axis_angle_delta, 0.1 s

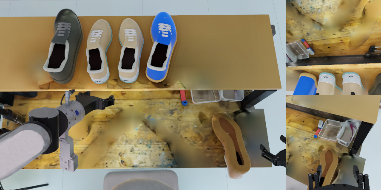R 249 -433 274, 75 30 -58, 37 -93 0, 69. L 382 120 383, 52 -29 -80, 25 95 -18, 69. Camera 151 -7 1118, 31 -1 -95, -1 -100 0

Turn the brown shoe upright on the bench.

left position: -3.0 1.6 -1.0; rotation: -0.71 -0.67 -0.23 2.2
